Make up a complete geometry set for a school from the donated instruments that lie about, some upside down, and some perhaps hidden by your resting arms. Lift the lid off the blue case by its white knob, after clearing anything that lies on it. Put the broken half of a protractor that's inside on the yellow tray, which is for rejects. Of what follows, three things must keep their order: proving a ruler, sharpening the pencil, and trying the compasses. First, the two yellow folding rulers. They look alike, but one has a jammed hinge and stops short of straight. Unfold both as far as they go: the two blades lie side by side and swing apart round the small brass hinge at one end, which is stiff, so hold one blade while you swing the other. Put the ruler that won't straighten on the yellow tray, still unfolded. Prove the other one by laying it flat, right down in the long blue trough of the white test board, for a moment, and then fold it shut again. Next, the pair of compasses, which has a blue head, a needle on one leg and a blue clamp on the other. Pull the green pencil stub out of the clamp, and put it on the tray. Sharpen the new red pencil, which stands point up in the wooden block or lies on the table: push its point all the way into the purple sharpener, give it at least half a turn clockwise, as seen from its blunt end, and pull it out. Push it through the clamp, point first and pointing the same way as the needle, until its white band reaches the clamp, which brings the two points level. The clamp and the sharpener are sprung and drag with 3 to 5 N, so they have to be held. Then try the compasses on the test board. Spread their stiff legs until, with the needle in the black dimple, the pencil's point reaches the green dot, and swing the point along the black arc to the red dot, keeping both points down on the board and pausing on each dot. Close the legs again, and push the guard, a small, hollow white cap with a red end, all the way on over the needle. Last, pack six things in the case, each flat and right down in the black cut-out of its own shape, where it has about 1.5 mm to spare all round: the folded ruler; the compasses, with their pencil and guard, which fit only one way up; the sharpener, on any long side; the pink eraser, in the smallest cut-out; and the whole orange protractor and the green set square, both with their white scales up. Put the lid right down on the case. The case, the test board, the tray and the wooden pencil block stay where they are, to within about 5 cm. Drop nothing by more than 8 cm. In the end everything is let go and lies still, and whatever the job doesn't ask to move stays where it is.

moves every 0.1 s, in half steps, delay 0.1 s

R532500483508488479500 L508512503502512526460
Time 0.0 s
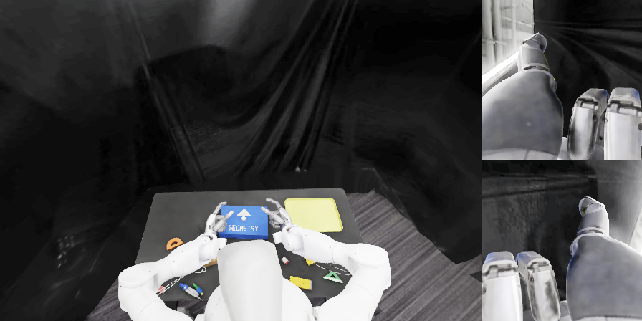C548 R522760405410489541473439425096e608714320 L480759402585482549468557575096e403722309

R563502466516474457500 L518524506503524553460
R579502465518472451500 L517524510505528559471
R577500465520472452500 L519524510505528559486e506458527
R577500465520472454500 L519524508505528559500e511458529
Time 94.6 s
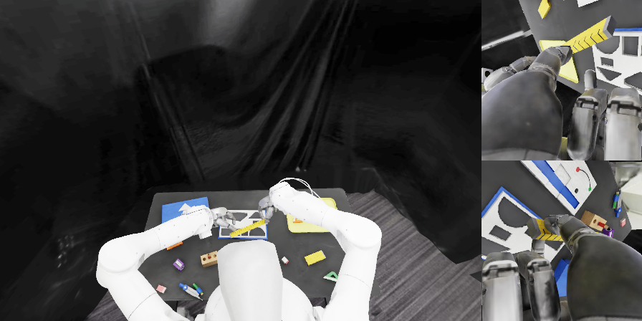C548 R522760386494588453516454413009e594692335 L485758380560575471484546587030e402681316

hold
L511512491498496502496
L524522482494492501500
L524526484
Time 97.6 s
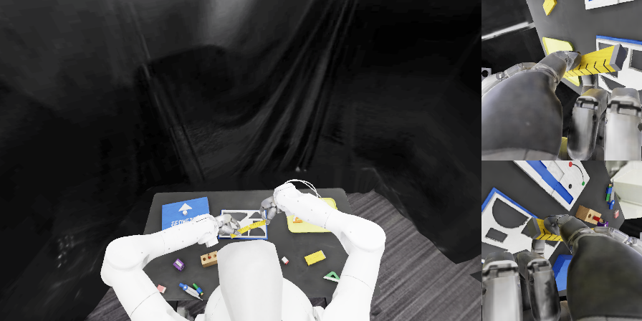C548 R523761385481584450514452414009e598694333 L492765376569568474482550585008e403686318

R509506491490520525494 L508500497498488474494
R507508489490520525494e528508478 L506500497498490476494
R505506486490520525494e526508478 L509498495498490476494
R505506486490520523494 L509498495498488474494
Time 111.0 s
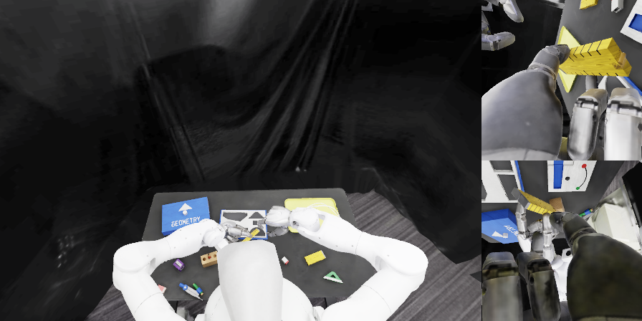C548 R521750371464593502570529435021e618692314 L503768373589536472482584551037e405700319

R498504498 L448546543552530529490
L448546543552530529490
L448548541554530529490
L448548543554530529490
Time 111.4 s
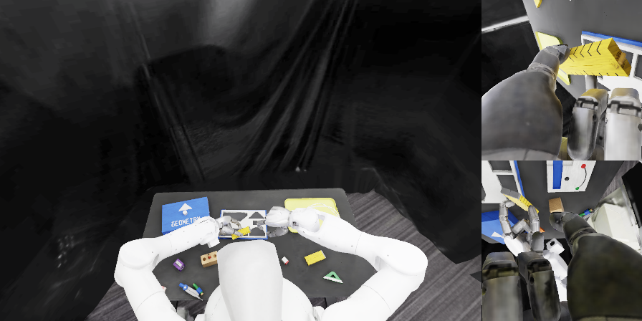C548 R520751371464593502570529435021e618692314 L490780384569569476483547587037e407699322

R500502500 L448548541552532529490
R500502500 L453546536548528526490
R498502502 L457544532542524524490
R498502502 L474550518523516514490
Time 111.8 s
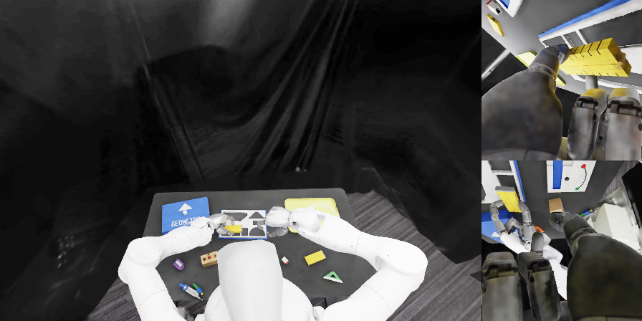C548 R520751371464593502570529435021e618692314 L480791393549587495498507600037e411701324

L491556505508506505490
L496534500
L498508498
hold
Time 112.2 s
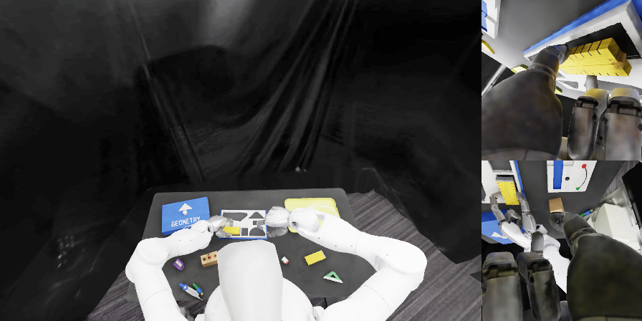C548 R520751371464593502570529435021e618692314 L478799395545589499502500600037e414706325

hold
L496498500
L496498500
hold
hold
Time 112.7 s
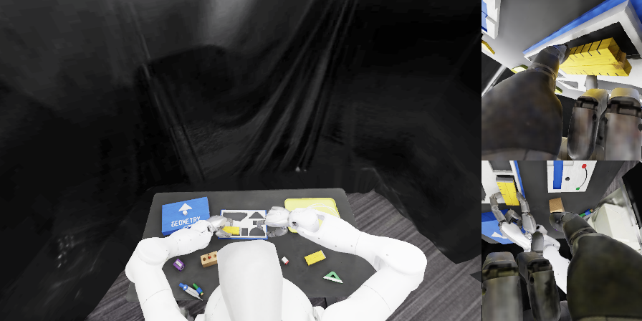C548 R520751371463593502570529435021e618692314 L478799395545589499502500600037e414705325

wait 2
L500504498
L500506498500496500490
L498508498
L498508498500496502490
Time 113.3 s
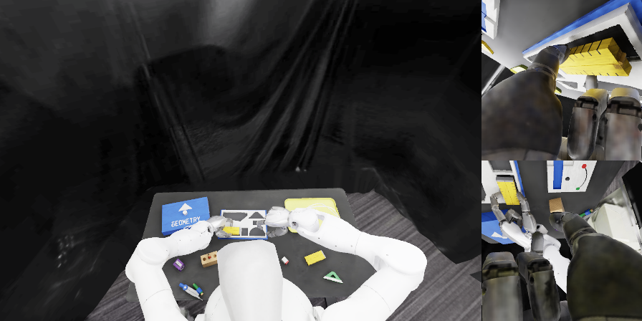C548 R520751371463593502570529435021e618692314 L478800395545589500501500600037e414705325

L498508498
L500506498
L500506500
hold
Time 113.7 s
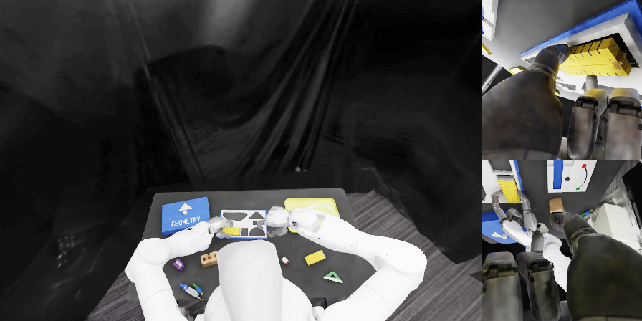C548 R520751371463593502570529435021e618692314 L477801394544590500500500600037e414706325

hold
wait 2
L500500500500500500514
L500500500500500500513
L500500500500500500511
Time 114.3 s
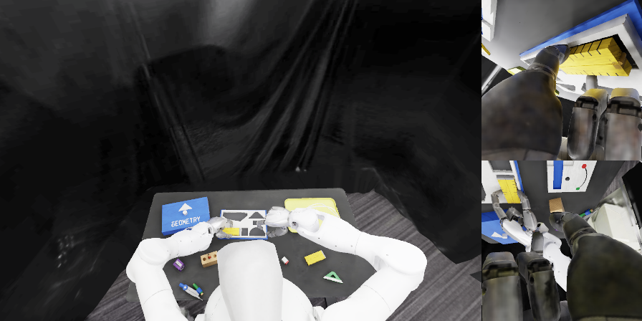C548 R520751371463593502570529435021e618692314 L477801394544590500500500600040e415706325

hold
hold
hold
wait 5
R543530490501510490527 L500484500
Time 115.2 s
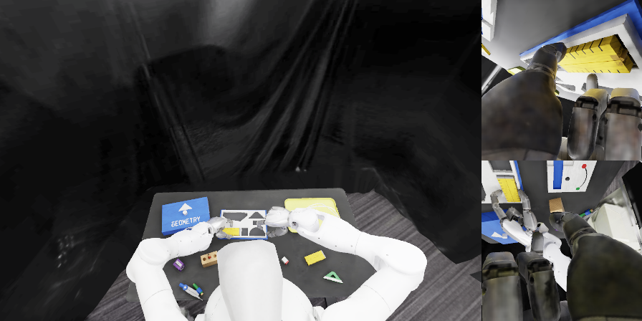C548 R520751371464593502570529435021e619692313 L477801394544590500500500600045e414706325

R586560482500520480527 L498470500
R600568481500524476512 L498476502
R598566481500524476500 L498488500
R596566481500524476500 L498492500
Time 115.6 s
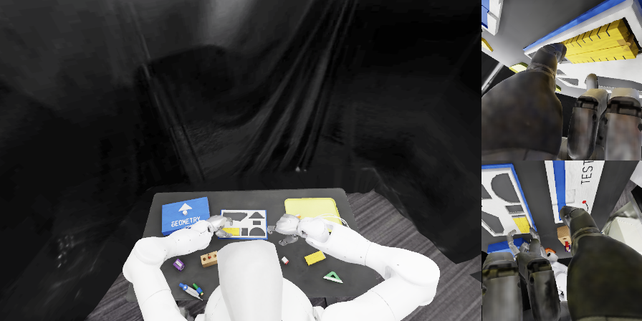C548 R537763367478597507564519425047e624692304 L478797394545590500500500600045e413703325

R596568481500524476500 L498492500
R596568479500524476500 L500488500
R598566479500524476500 L500486500
R598566479500524476500 L498488500
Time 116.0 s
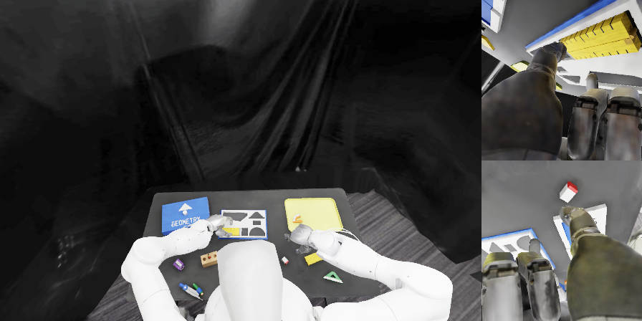C548 R558778363498600509552509415047e628693295 L478795394545590500500500600045e412701325

R596568479502524476500 L498490500
R596568479500522478500 L498494500
R596566481500522478500 L498496500
R553536489501514486500
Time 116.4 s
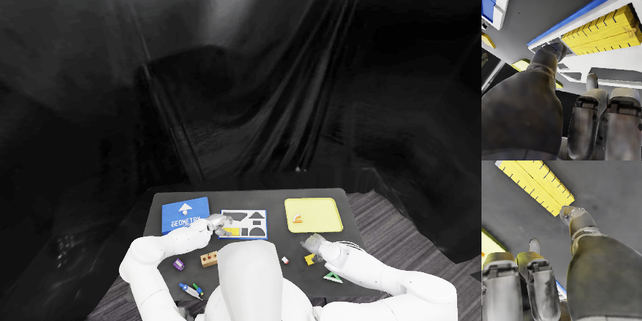C548 R580793359518598509537502407047e629694290 L477793394545590500500500600045e411700324

R510508495
hold
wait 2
R504514502498500500500
R506528505496500500500
